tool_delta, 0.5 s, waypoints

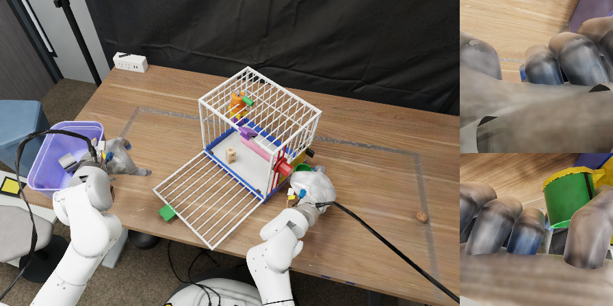R 221 810 512, -17 72 67, -97 -2 -23, 52, tips -51 -139 220, -57 -213 221, -19 -163 137, 1 -168 131, 22 -172 125. L -259 702 483, 27 94 21, -65 2 76, 92, tips -53 115 214, -58 226 215, -11 152 137, 10 155 132, 31 158 127. Camera 880, 0 80 60, 100 0 0

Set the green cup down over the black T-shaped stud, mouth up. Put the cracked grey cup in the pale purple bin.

R501501502505501507515t498506500i499498500 L500500500500500500503i500500500r500500500
